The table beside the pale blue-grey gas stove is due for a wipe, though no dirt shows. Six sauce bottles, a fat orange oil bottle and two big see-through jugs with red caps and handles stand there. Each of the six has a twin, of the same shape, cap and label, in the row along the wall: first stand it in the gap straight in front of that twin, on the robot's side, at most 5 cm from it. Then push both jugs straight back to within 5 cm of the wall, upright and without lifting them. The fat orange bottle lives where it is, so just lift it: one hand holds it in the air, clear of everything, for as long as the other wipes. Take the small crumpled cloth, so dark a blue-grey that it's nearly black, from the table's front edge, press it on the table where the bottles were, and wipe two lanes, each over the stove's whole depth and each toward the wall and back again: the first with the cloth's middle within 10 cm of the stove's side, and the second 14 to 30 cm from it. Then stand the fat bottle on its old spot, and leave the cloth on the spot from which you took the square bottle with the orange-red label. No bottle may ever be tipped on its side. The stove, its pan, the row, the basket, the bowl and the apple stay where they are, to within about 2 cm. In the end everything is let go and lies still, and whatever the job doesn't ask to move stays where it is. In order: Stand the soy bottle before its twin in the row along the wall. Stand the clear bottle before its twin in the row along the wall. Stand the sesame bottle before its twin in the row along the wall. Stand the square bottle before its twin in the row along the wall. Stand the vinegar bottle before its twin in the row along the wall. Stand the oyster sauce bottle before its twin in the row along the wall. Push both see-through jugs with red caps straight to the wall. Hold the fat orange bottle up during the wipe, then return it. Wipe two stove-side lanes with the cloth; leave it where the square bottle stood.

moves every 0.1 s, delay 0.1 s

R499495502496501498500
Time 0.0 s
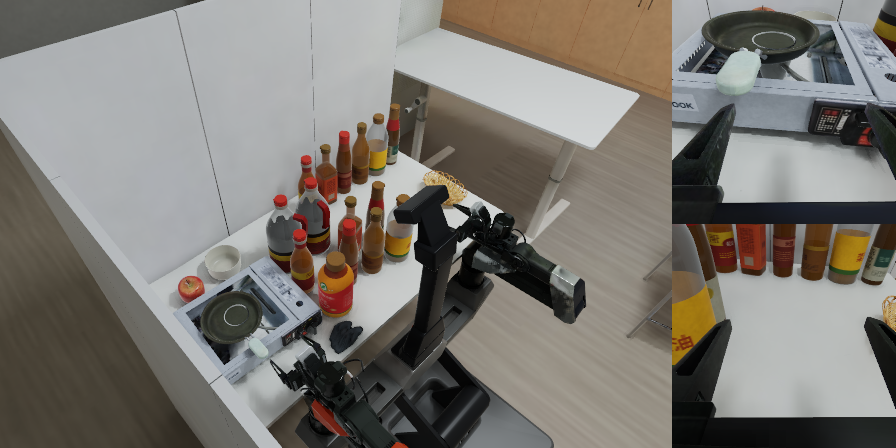C546 R585756511427500568568494573092 L465763396433512573573493568092

R498489505492502496500
R494481510485503490500
R490479514479503484500
R486478518476503479500
R482481520475502476500
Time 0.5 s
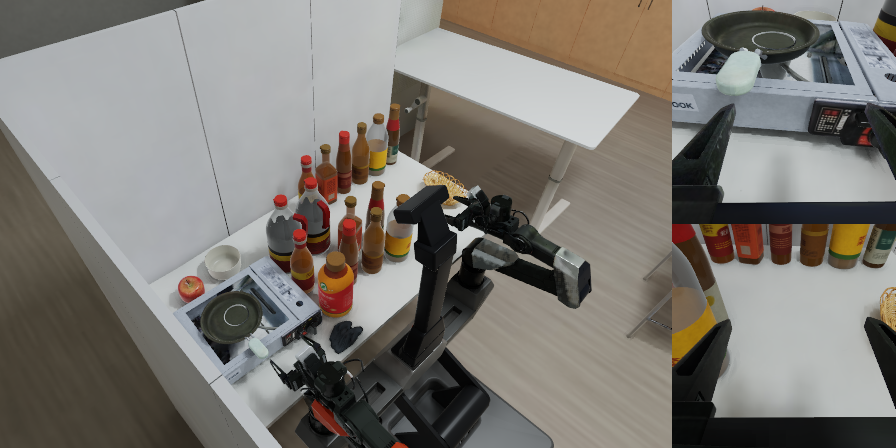C546 R583746514430524568570499572092 L465763396433512573573493568092

R481482521476502476500
R480482522478501477500
R476485515483495482500
R477490513487494486500
R476493509492488490500
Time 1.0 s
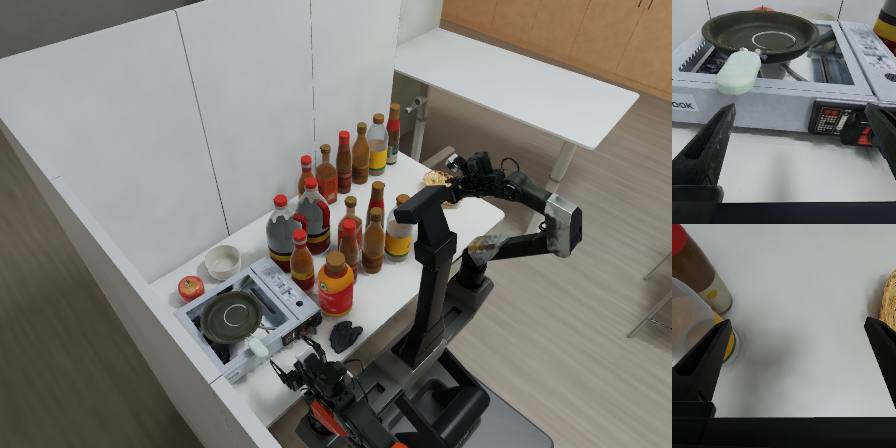C546 R575737520441560554567499574092 L465763396433512573573493568092

R471490504495480494500
R470490504496477496492
R471490505497476496492
R471492506497475497488
R471493506497474498492
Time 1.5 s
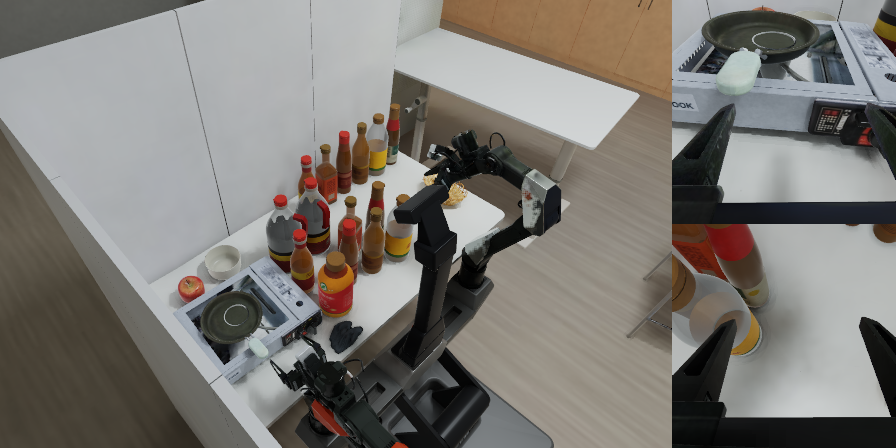C546 R560730518426564523527497596082 L465763396433512573573493568092

R471495506497474499488
R471495506497474500492
R471497505496473500492
R470498505496473501500
R470501503495475501500
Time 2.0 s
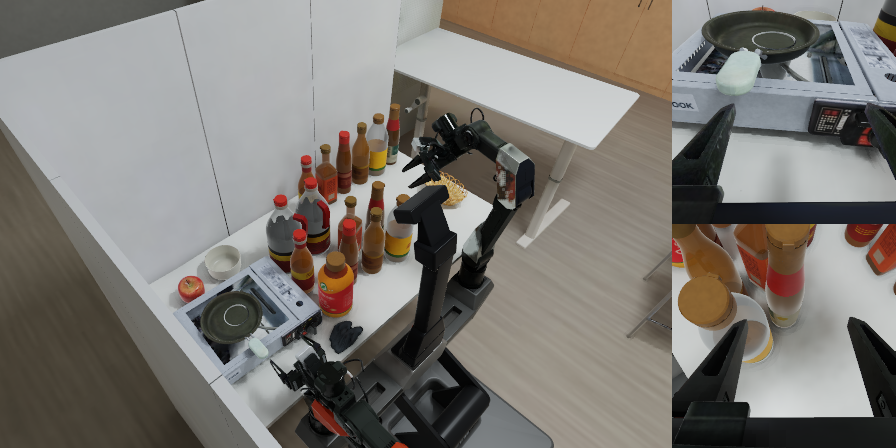C546 R548724516422561485478496597067 L465763396433512573573493568092

R471503501494476501500
R477504500494481501500
R482506501495487500500
R490506502497494499500
R495504501498498499500
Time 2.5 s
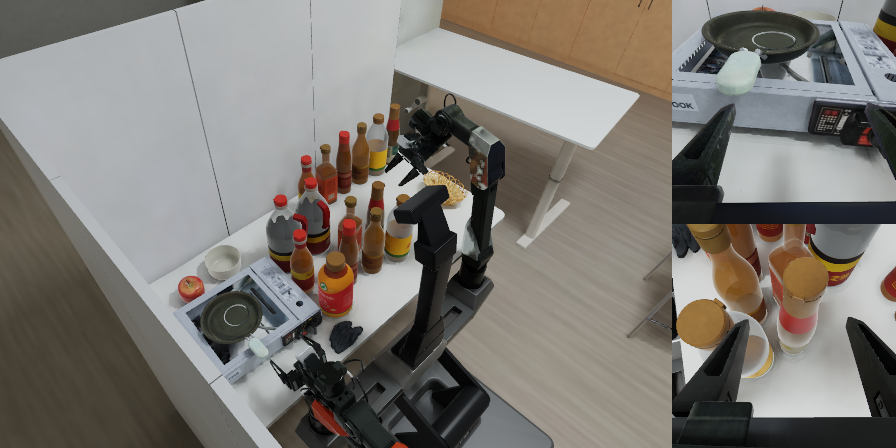C546 R539725516428557461452499588067 L465763396433512573573493568092

hold
hold
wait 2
R492505497
R484512494
R480517489
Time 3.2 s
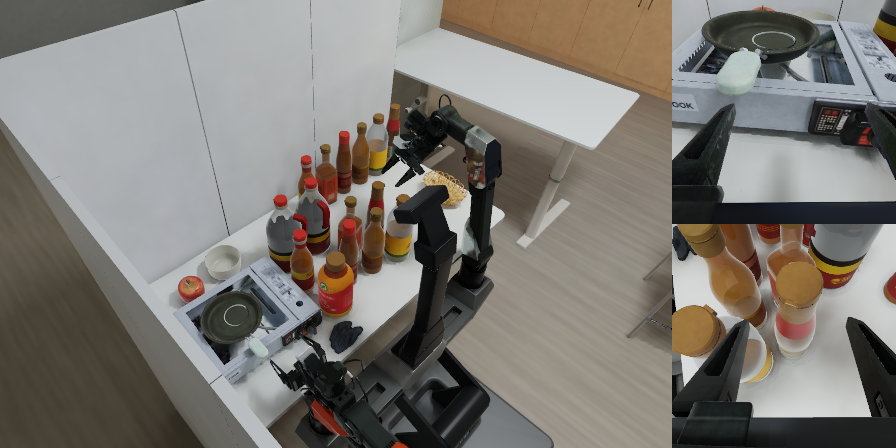C546 R535727516428557460452501588067 L465763396433512573573493568092

R480517486
R483513485501499500492
R485512486501499500492
R492506491502499501460
R498501495502499501460
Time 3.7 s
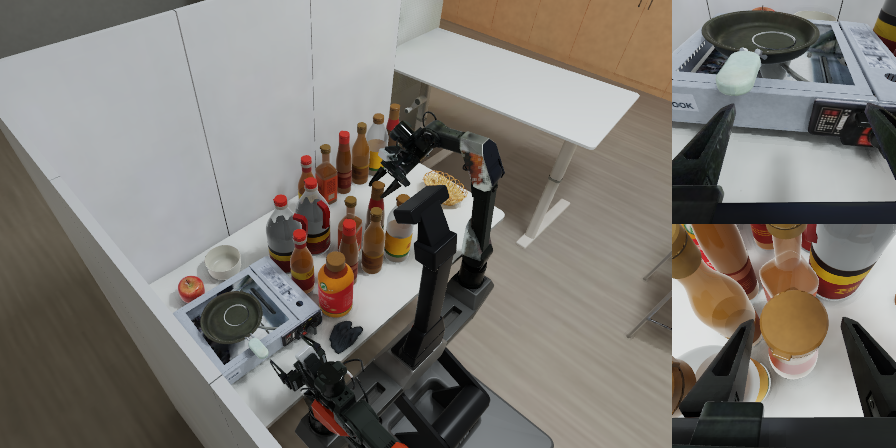C546 R526734511429557460452501587047 L465763396433512573573493568092

R501498499501500500460
R501498500501500500465
R501499500500500500466
R501499500500500500466
hold
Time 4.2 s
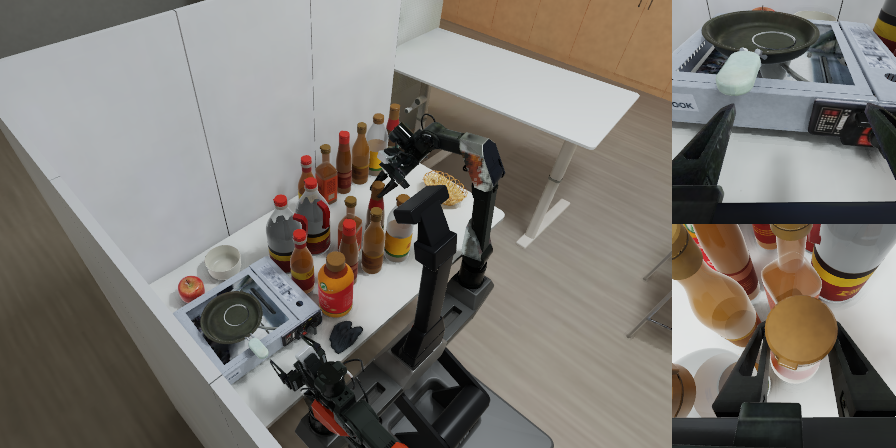C546 R526734511429557460451501587035 L465763396433512573573493568092

hold
hold
hold
R501487502501501502490
R501474503502502504490
R502469514502506505490
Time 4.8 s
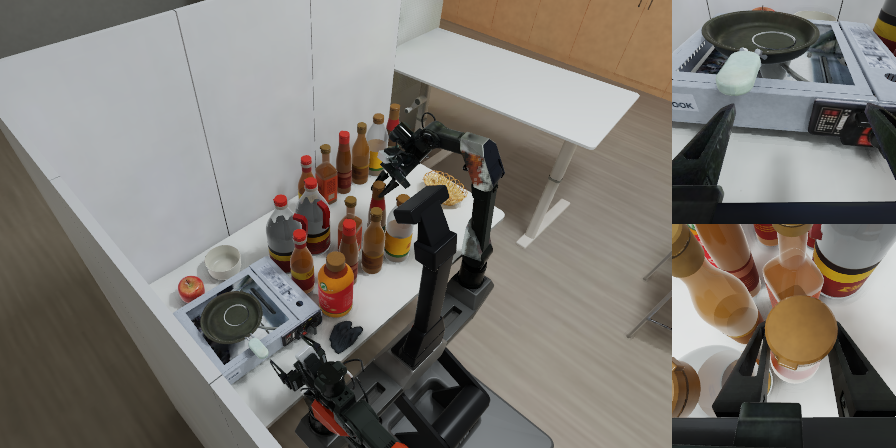C546 R528733511430559460453503588035 L465763396433512573573493568092

R502468524503509507490
R508477541503516506490
R512485551502521504490
R516489558503524504490
R517488559504525505490
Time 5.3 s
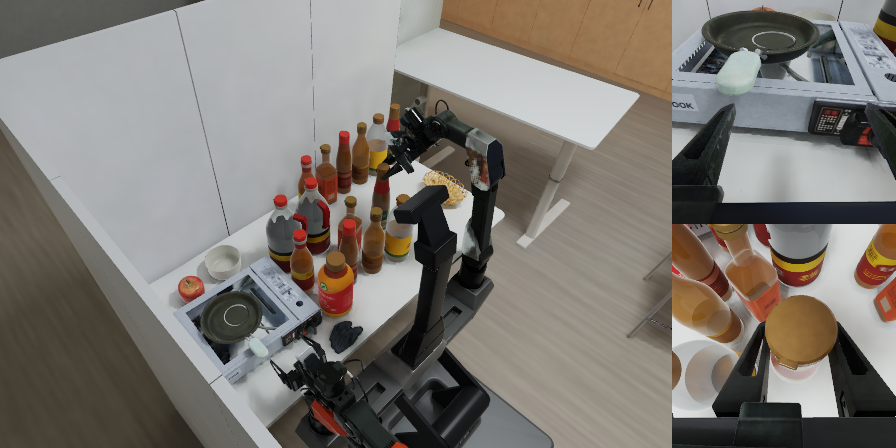C546 R532727529421558482479502598035 L465763396433512573573493568092

R519489558504525504490
R521488557505524504490
R521487556505524504490
R520487557506525504490
R520488557506525504490
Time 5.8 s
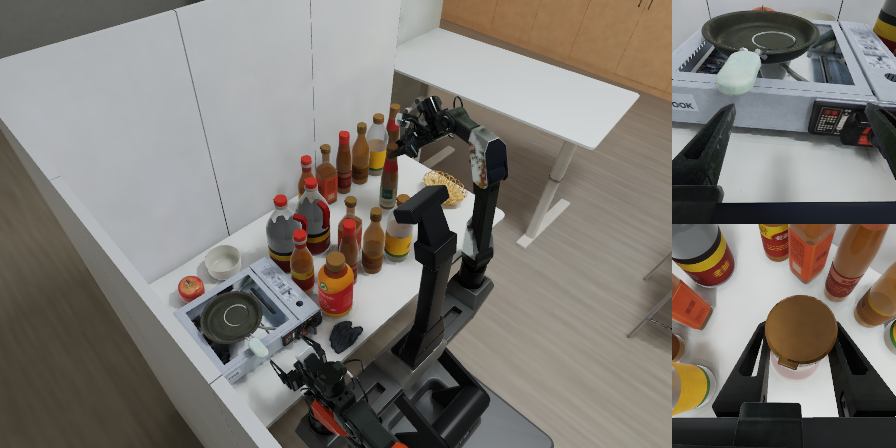C546 R542726556421558517522501597035 L465763396433512573573493568092

R521488558505525504490
R522487558505525503490
R522486558506526503490
R521484559507526503490
R521482558507526503490
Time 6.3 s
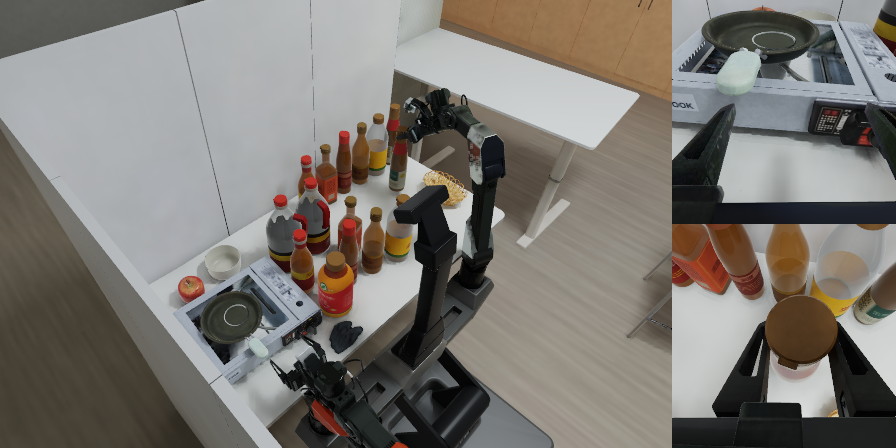C546 R554727581437559551564501577035 L465763396433512573573493568092

R522483557507527503490
R522483557507528503490
R519487550507524503490
R515489543506520503490
R509497531505514503490
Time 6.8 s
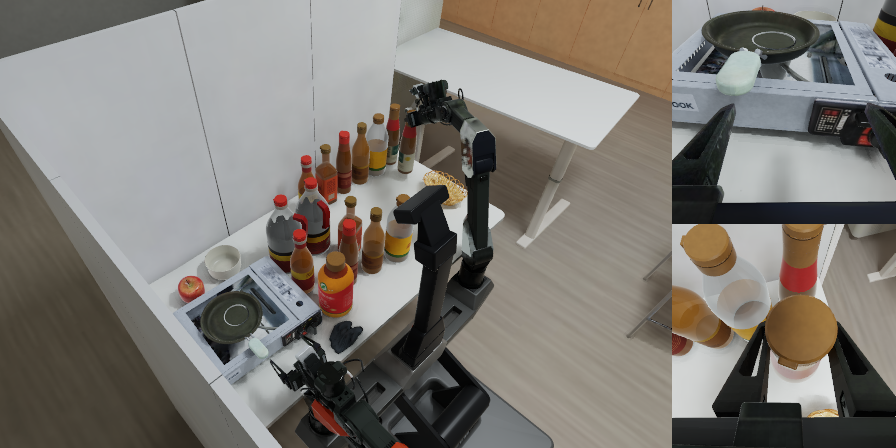C546 R565727604465558574591501542035 L465763396433512573573493568092

R505501523506509502490
R502503513506504502490
R500502507505502501490
R499501503503501501490
R500501501501500500490
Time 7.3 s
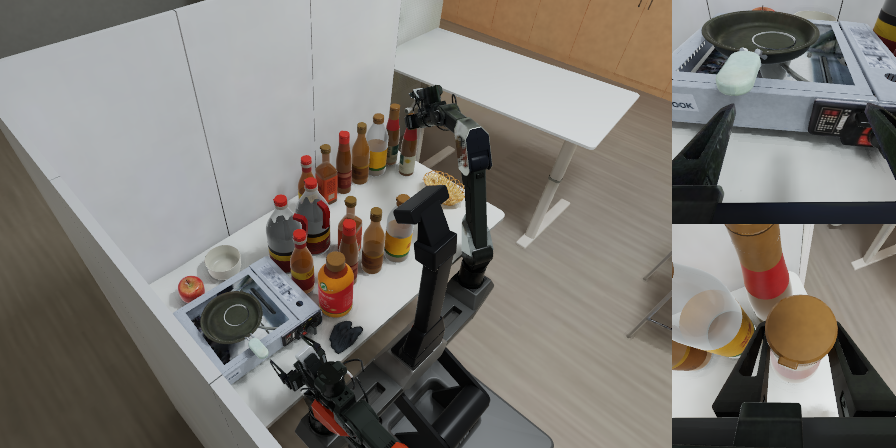C546 R566735609472559576594500534035 L465763396433512573573493568092

R500500500501500500524
R500500501501500500524
R500498501501500500520
hold
hold
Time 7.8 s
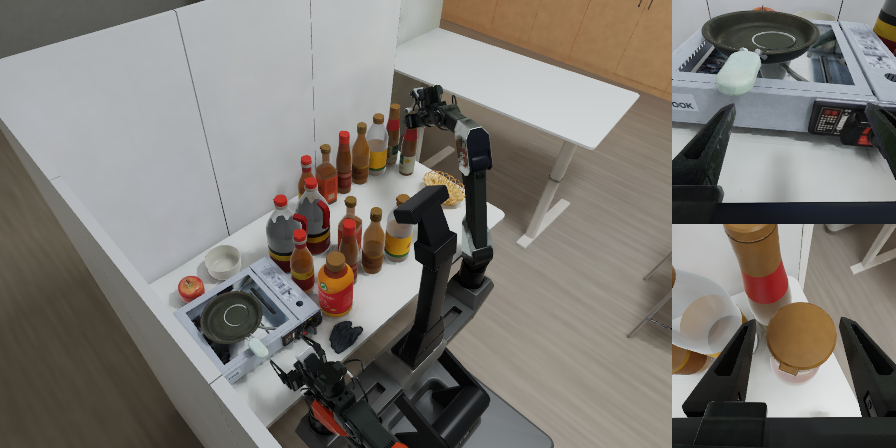C546 R566734609472557577594500534057 L465763396433512573573493568092

hold
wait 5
R503495491
R506489482
R510480462500497500500
R512473446500494501500
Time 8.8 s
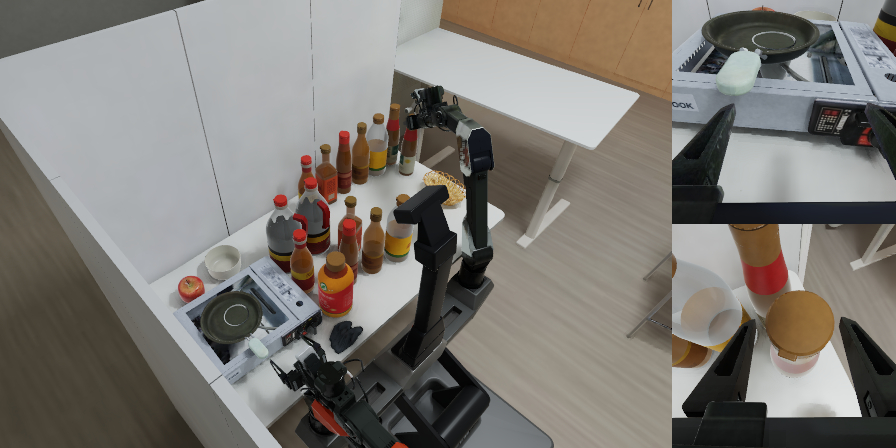C546 R568733604472559575594500535057 L465763396433512573573493568092

R510472431500490501500
R509473425501488501500
R503478422501485501500
R497480421501483501500
R491483421502480501505
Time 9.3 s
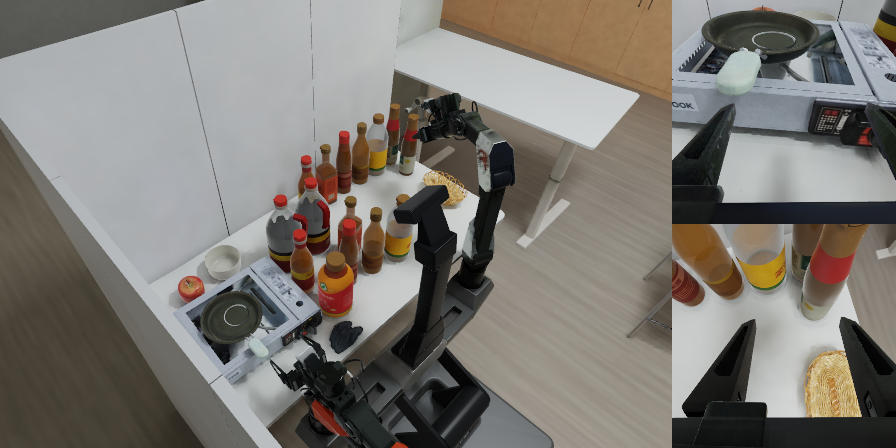C546 R570728572457563565584501555057 L465763396433512573573493568092

R487486421503478502505
R487489421503477502505
R488490421503476502500
R489491421503474503500
R490493420503472503500
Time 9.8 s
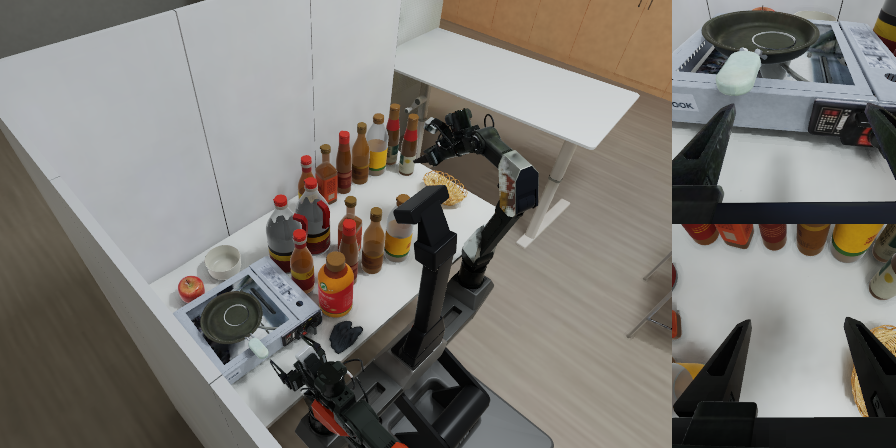C546 R563725538435562544556501583064 L465763396433512573573493568092

R491496422502471503500
R491496424502469504500
R493498433502470504500
R494499439502471503500
R496500455501477502500
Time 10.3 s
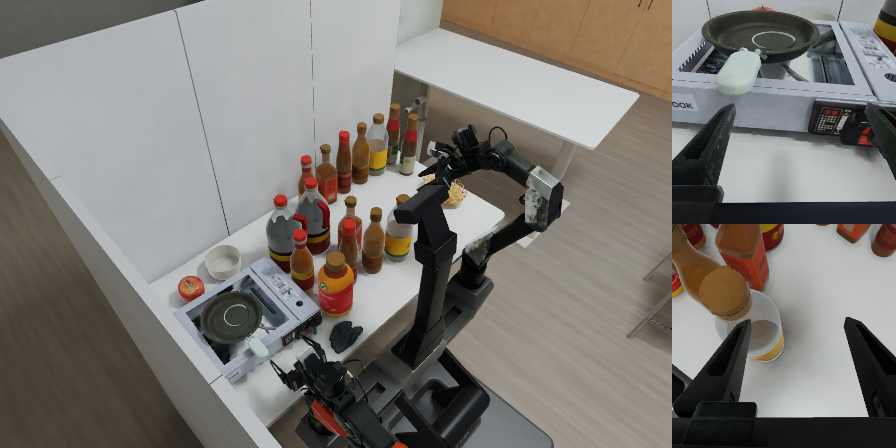C546 R558725506420558511513500599064 L465763396433512573573493568092

R498500467500482502500
R499501483499491501500
R500501492499497500500
R501500497
R501500498
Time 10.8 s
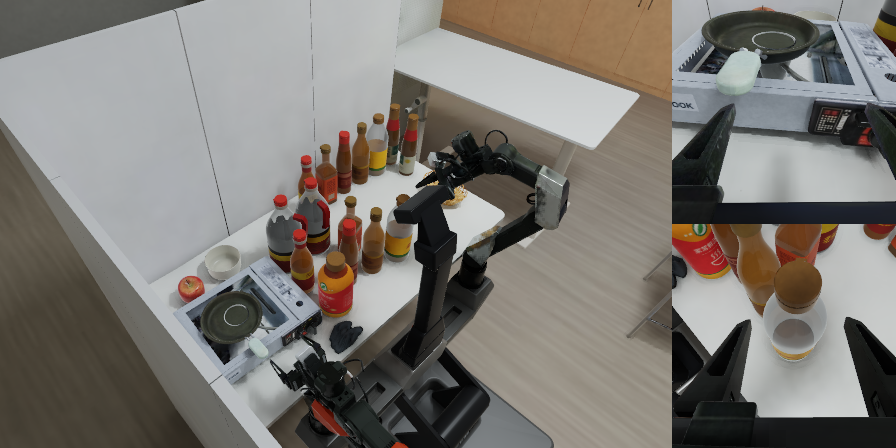C546 R557725498418558498498500600064 L465763396433512573573493568092

hold
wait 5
R491507500
R483514500
R477519498
R474521497
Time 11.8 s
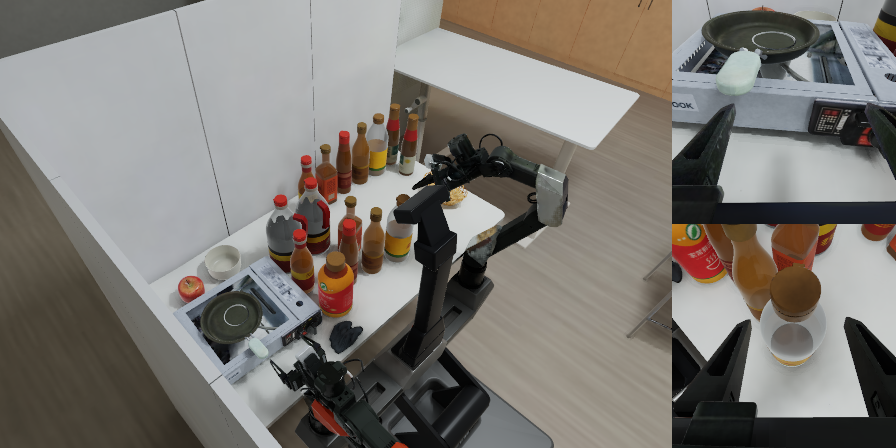C546 R553728498417556500500500600064 L465763396433512573573493568092

R475520497
R478518497
R486512498500498499460
R493506499500499499460
R498503500500500499460
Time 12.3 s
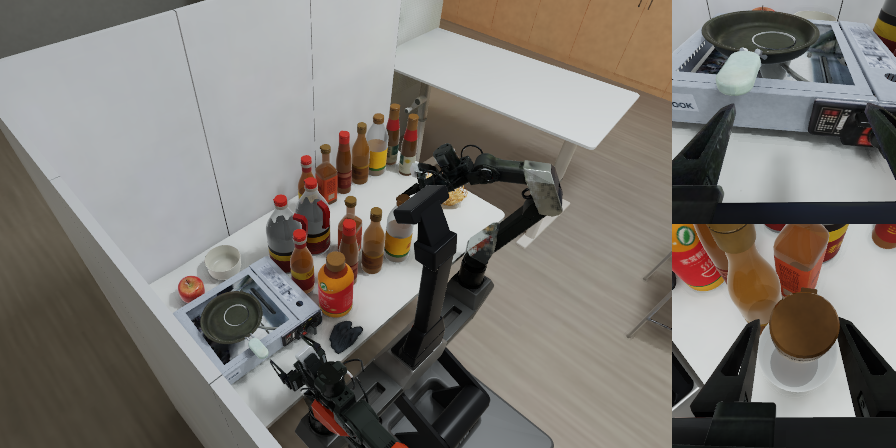C546 R545734498417556498498500600040 L465763396433512573573493568092

R499501500500500499461
R499501500500500499461
R498501501500500500461
R499502501
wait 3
R499489502500501501490
R498477504500502502490
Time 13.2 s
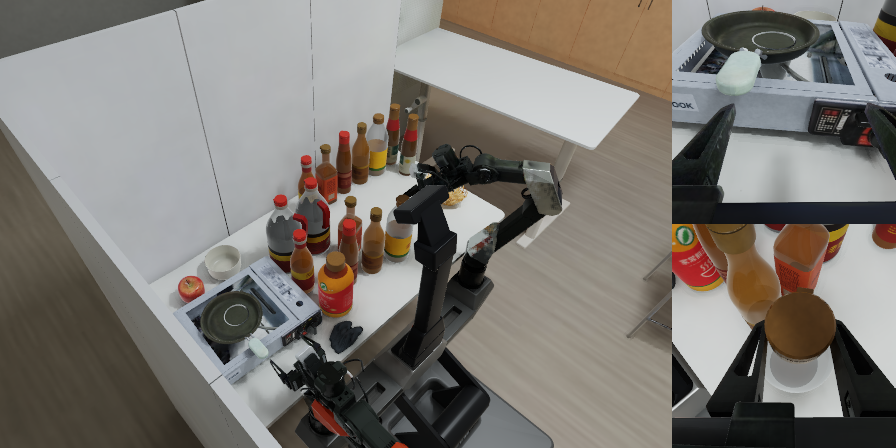C546 R545734498418557498498500600040 L465763396433512573573493568092

R499472514501506503490
R497469524502509505490
R499475539502516505490
R500483550502520504490
R501489558502523503490
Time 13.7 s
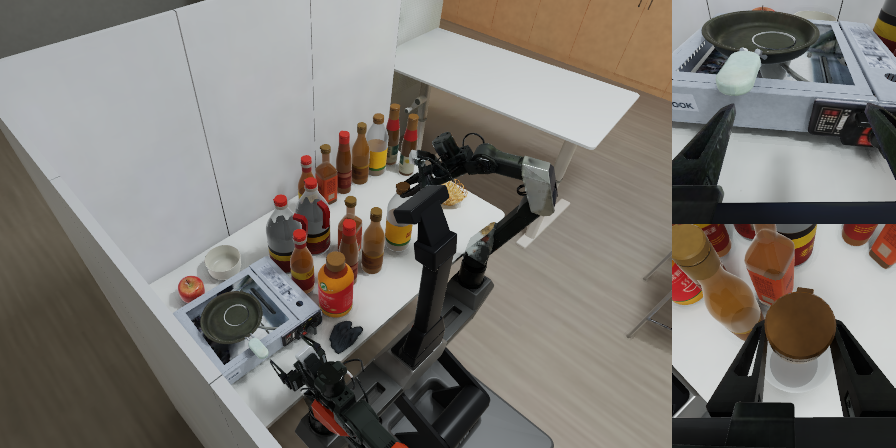C546 R545728510420558512516501599040 L465763396433512573573493568092

R502490561502523503490
R502490562503522503490
R503491563503522503490
R504491562503521503490
R504491562502520503490
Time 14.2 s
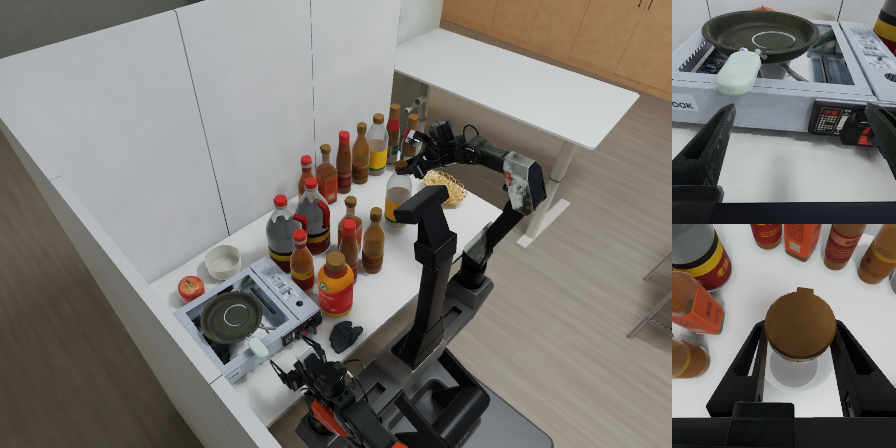C546 R547728537429558540549500587040 L465763396433512573573493568092

R504491562502519503490
R504491562503518502490
R505492562503517502490
R506492562503517502490
R506491562503517502490
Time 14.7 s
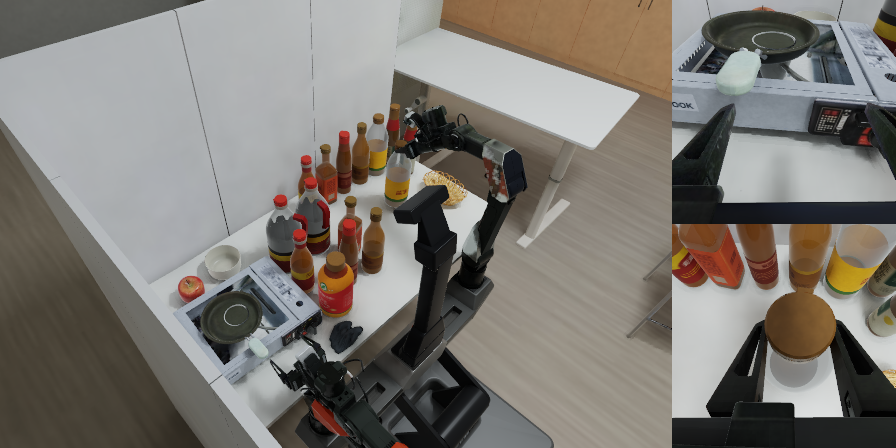C546 R550727563443558559572501569040 L465763396433512573573493568092

R506491562503517502490
R505494557503515502490
R505498553502513501490
R504504538502509501490
R502509526503506502490
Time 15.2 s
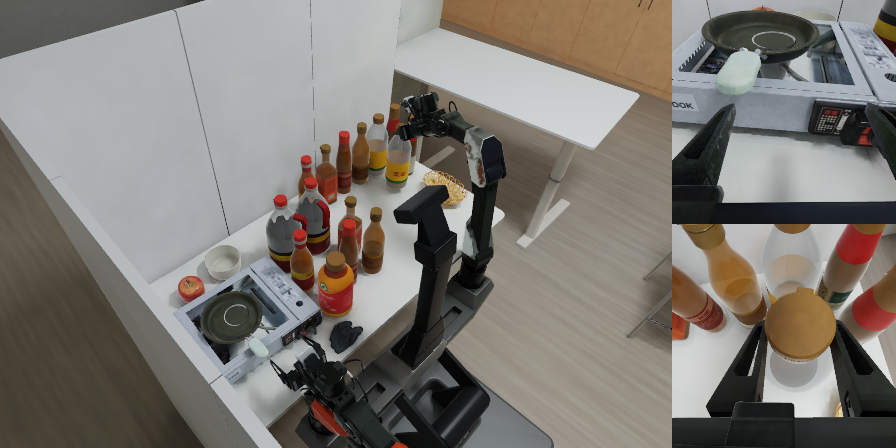C546 R554729587459558571586500551040 L465763396433512573573493568092

R501510512502503502490
R501507505502501502490
R501501501502501501490
R502503499500501500490
R502501498499500500522
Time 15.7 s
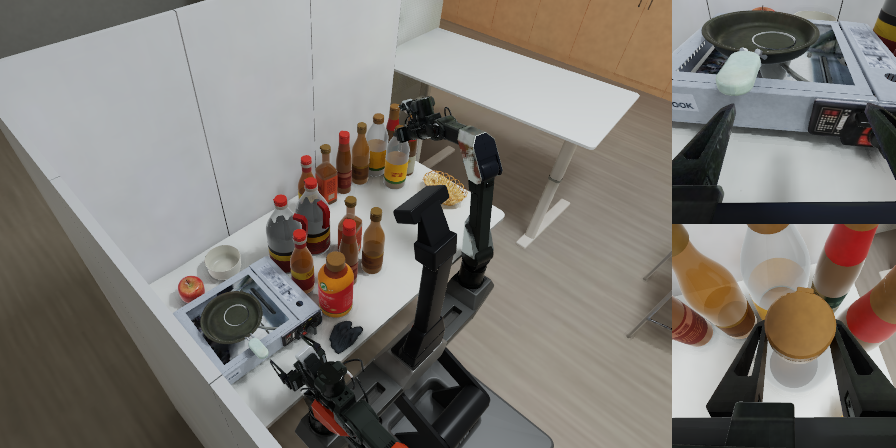C546 R554734590460557572587501548040 L465763396433512573573493568092

R502500498500500500522
R502499498500500500519
R501497499
R501495499
R501495499
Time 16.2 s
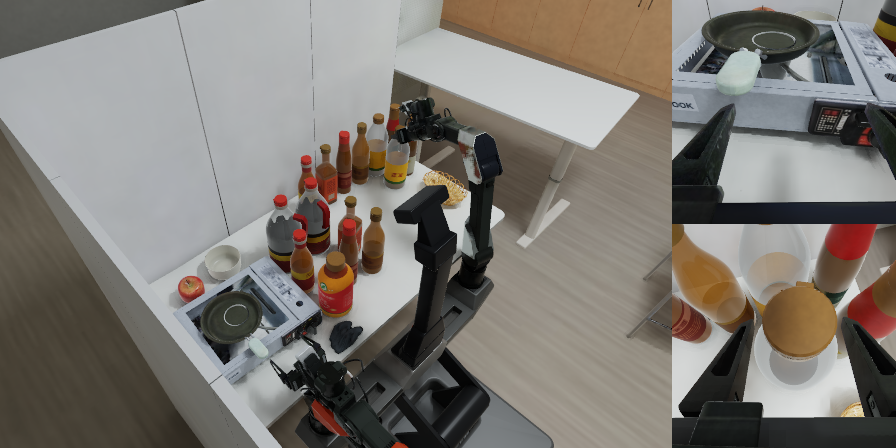C546 R554735590460558571588501548060 L465763396433512573573493568092

R501496499
R501497500
R501497500
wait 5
R504494491
R508488482
R510480461501497500500
R510476444502494501500
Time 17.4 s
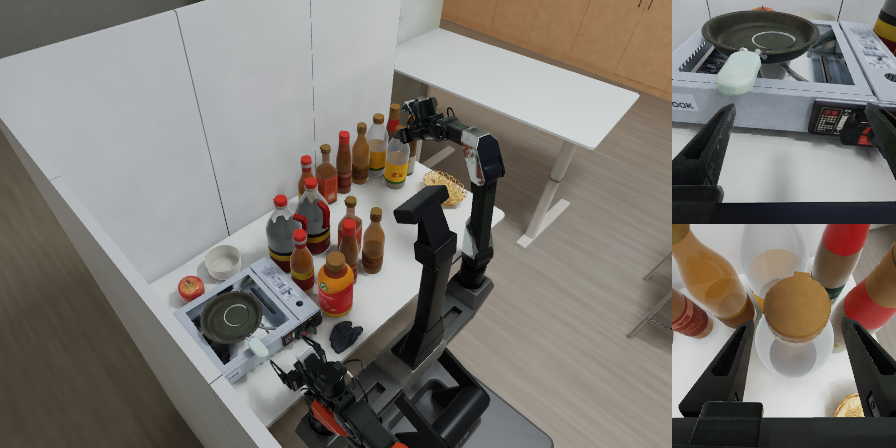C546 R557733584460558571588501548060 L465763396433512573573493568092

R502479429504489503500
R495481422506485504500
R488486418506481505500
R484487418507479506500
R482489418507476506500
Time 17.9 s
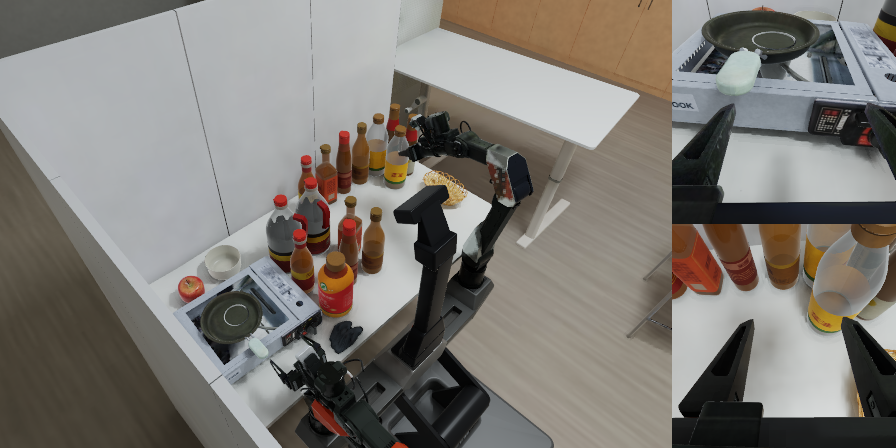C546 R554729552443554562574501567060 L465763396433512573573493568092

R482492418506474506500
R483493419506472507506
R483496419505470508506
R484497419504469508500
R485499419503468508500
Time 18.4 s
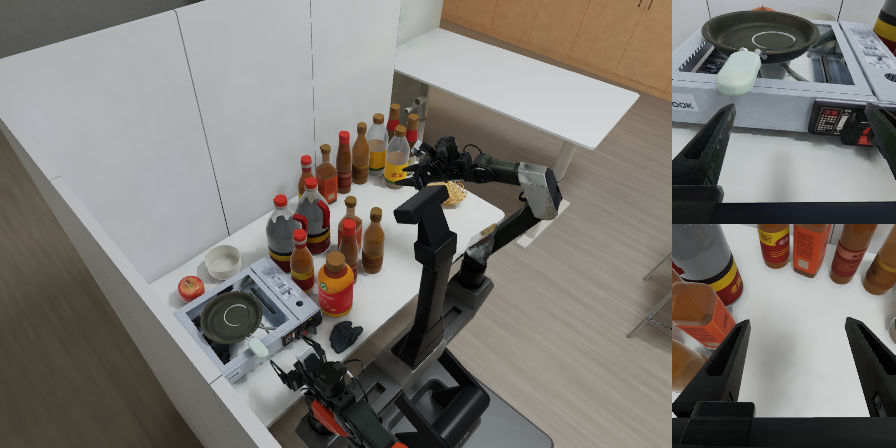C546 R544728516417544535539500592066 L465763396433512573573493568092

R486499422502468508500
R488501425501469506500
R492502442500476504500
R494503457500483503500
R497503478500491501500
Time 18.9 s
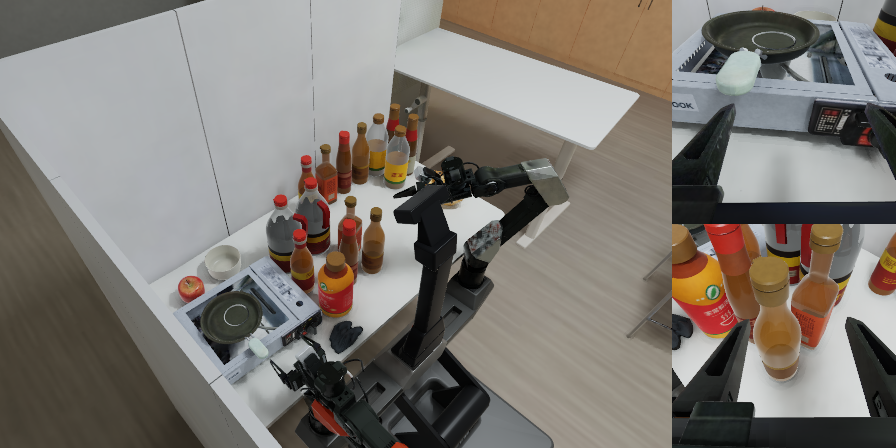C546 R539727487406534499499500600066 L465763396433512573573493568092

R499503489500496500500
R499502497
R499502498
R499502499
R499502499
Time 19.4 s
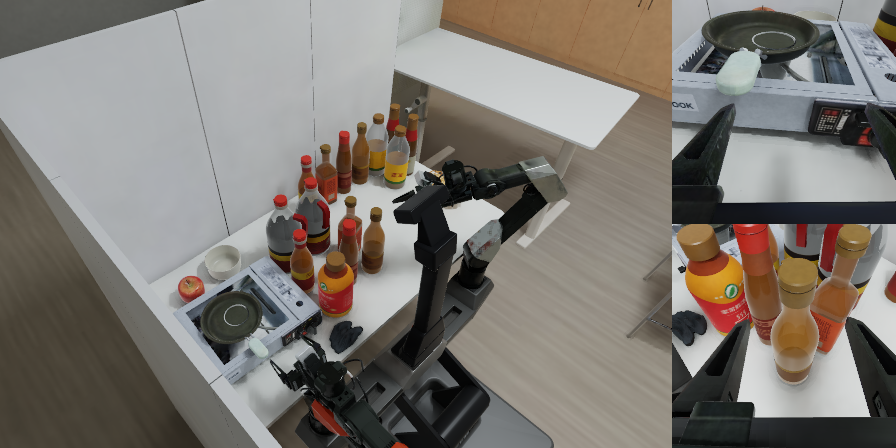C546 R539728485406533496496500600066 L465763396433512573573493568092

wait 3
R493503500
R485506500
R478511500
R474515500
R473515500500500497494
R474515501501500497494
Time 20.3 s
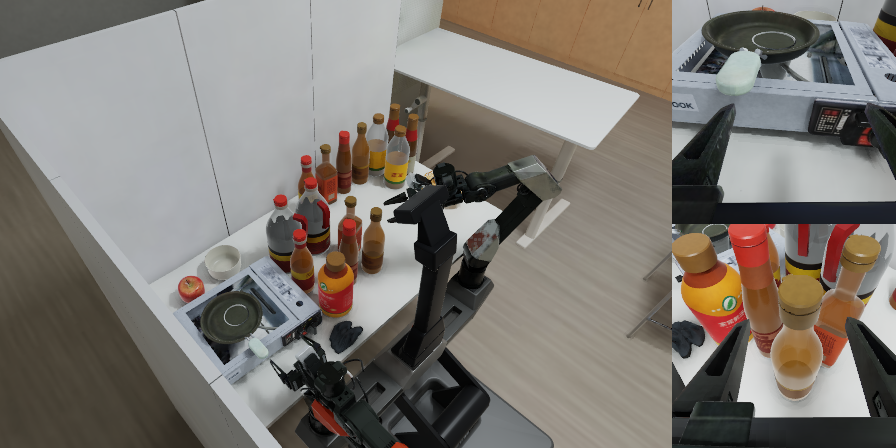C546 R530730484405532495495501600064 L465763396433512573573493568092

R477513501501500498491
R480512500500500498494
R489510500500500498460
R495506501500500498460
R498503501500500499460
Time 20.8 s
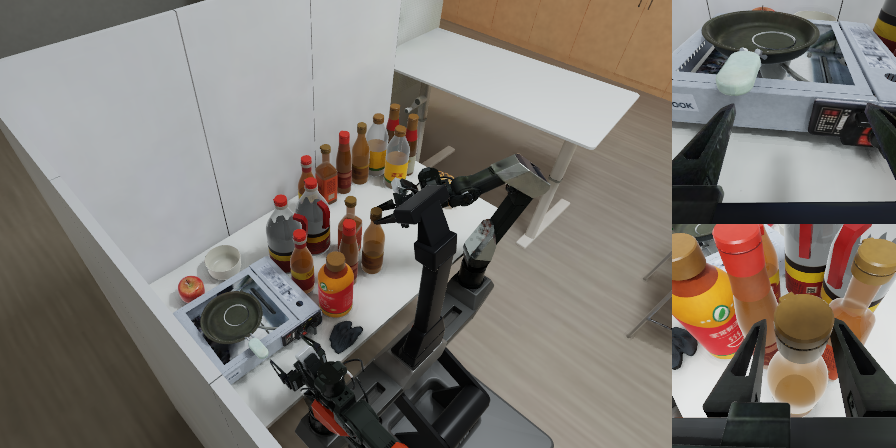C546 R524733484406533495495501600033 L465763396433512573573493568092

R499501501501501500468
R499502501501501500468
R499501501500500499468
hold
hold
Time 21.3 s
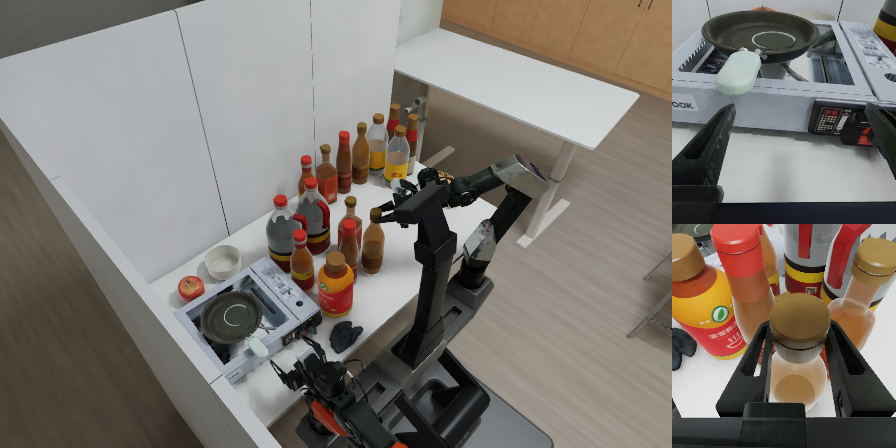C546 R523733484406533495496501600033 L465763396433512573573493568092

R501502500
hold
R502487502500500501490
R503474503500501503490
R509470512500504504490
R514466519500507506490
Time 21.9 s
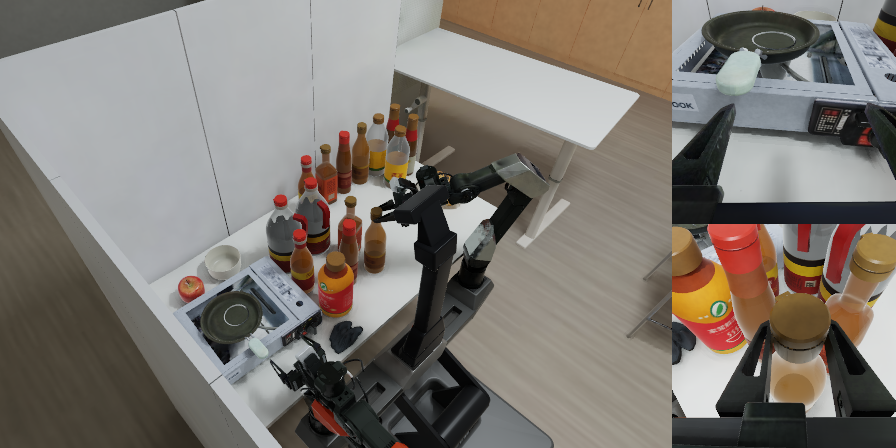C546 R525733485408539497496500600033 L465763396433512573573493568092

R516466535500513509490
R516468547500517510490
R512475557500520508490
R508480561501521507490
R504481563502520507490
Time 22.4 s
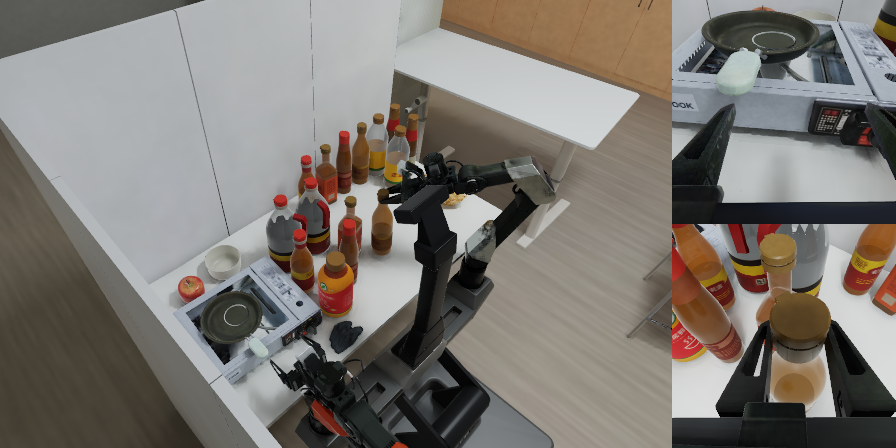C546 R531729506410538520522500598033 L465763396433512573573493568092

R502483563502520507490
R501484564502520506490
R500485563502519506490
R499485564502518505490
R499486564502517505490
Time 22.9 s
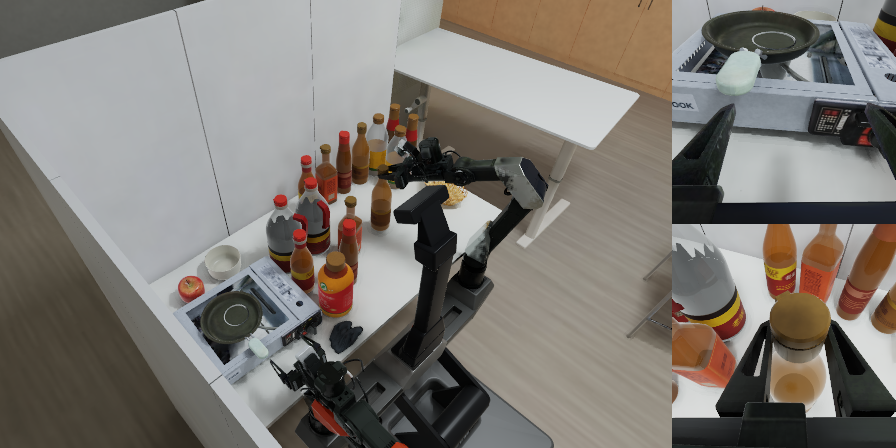C546 R532728534419536546549499587033 L465763396433512573573493568092

R500486564502516505490
R500487564503515505490
R501487564503514504490
R501487564503514504490
R501489560503513504490
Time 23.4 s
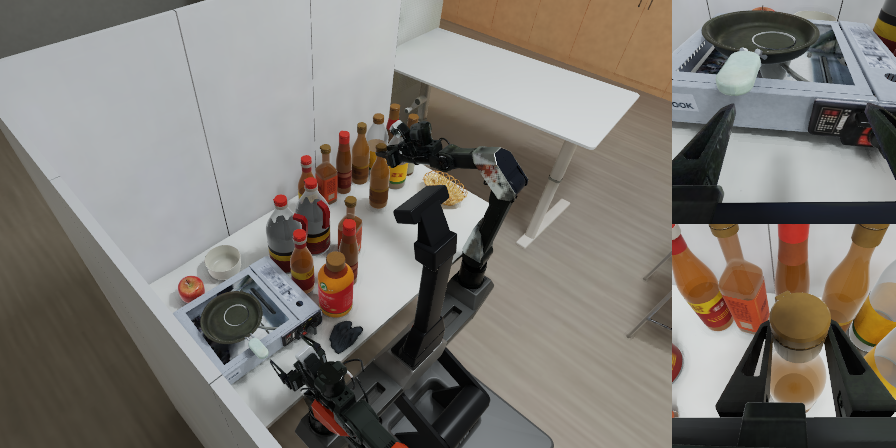C546 R533727561431536563568500573033 L465763396433512573573493568092

R501492555503511504490
R501499541503508503490
R501503528504506503490
R500505514503503503490
R499504506503501503490
